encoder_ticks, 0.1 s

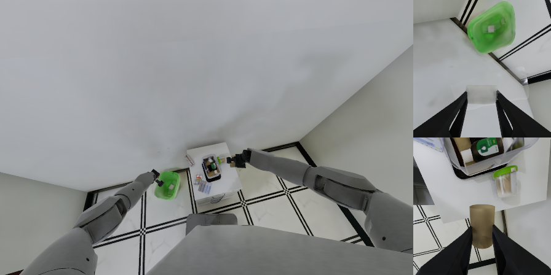R joints -40 -37 87 68 -3 -22 36, 507 -176 141, 7 19 -98, 100 1 8, 33. L joints 20 35 -63 -34 -59 -2 17, 455 500 5, 32 21 -92, -80 57 -15, 50. Torso joints -65. Base. Camera 160 58 1074, 54 -1 -84, 0 -100 0
1591,1627,3033,2818,2008,1801,2460,33,2275,2449,1331,1662,1371,2020,2237,50,-65,0,0,2048

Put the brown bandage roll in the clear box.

1591,1627,3033,2818,2008,1801,2460,28,2276,2448,1331,1662,1372,2020,2236,45,-65,0,0,2048
